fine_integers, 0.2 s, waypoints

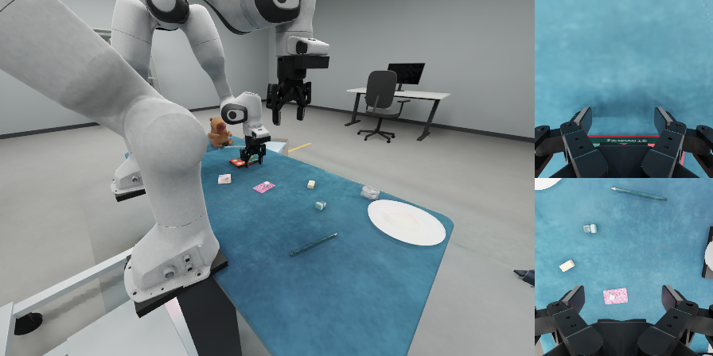R 336 -242 315, 0 1 -100, -100 -3 0, 85. L 434 104 21, 0 0 -100, -100 -2 0, 70. Camera -63 -669 450, 53 70 -49, 80 -60 0
33559,-24241,31533,-22545,21820,72,8497,43398,10413,2064,22422,-21979,1,6999

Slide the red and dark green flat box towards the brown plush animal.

33557,-24241,31532,-22545,21820,73,8498,43169,10469,2065,22416,-21964,-60,7000
